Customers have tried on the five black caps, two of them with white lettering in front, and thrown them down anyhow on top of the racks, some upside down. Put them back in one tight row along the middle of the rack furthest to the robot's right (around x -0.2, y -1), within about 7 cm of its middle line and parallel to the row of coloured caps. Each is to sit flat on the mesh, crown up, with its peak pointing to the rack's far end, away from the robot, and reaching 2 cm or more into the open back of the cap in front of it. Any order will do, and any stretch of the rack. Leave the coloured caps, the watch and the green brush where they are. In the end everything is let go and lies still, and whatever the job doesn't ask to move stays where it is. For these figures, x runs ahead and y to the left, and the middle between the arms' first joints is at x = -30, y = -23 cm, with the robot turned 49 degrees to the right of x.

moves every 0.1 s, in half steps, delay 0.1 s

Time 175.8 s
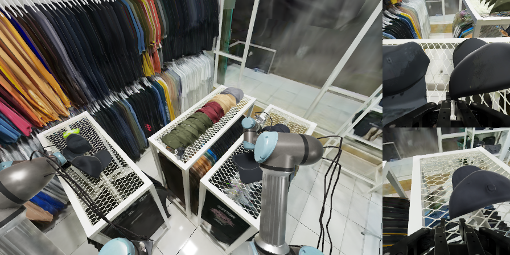C546 R621729457556572542557504418029 L302729392543573553575505434008

R487388423469486515512 L606398572490506497493
R512372409454480524512 L641398589486508497493
R534356389441472531512 L670402599484508497493
R550346370432468538512 L690406603482510496493
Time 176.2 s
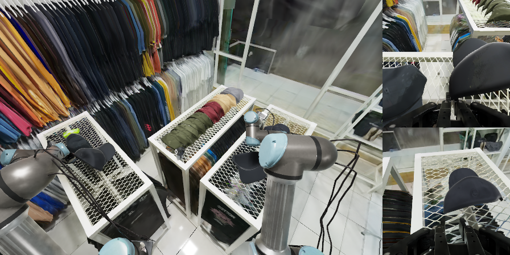C546 R618716449550579536561498420033 L313717400545574550573501432008

R551340356432464544500 L704412600482510496493
R550334348431462550500 L714418595482510498493
R546330341435460557500 L721424588482510500493
R544328341440460561500 L726428580484510501493
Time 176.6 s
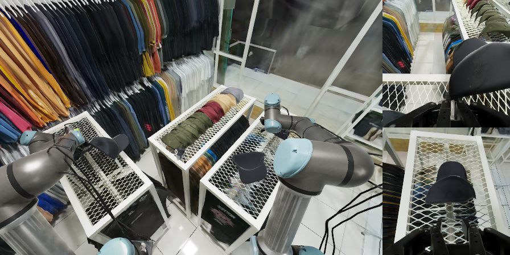C546 R624698433531593517573488432041 L336707412548577542570495429008

R541334349450466564500 L731434570484510503493
R538338359458472567500 L733436563484510503493
R535354377468482565500 L736442555486510505493
R532368390476488562500 L739444549487510507493
